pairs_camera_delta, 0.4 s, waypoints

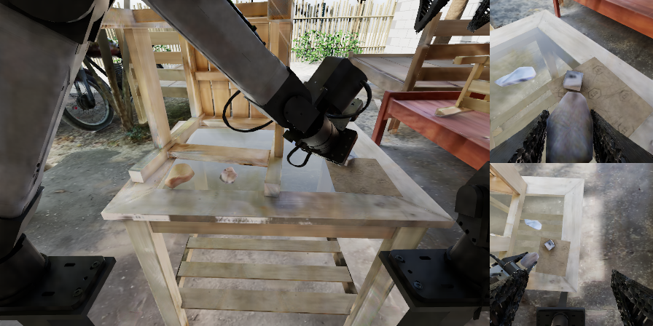R 353 -243 377, 0 52 85, 100 0 0, 94. L 202 -30 492, 56 18 81, 72 39 -58, 48. Camera 304, -1 -85 -52

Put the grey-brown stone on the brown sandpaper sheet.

R: position x=+0 y=+0 z=+0 | L: position x=+29 y=+17 z=+20 rotation rx=-0.6 ry=+6.6 rz=+0.8 grip=-4
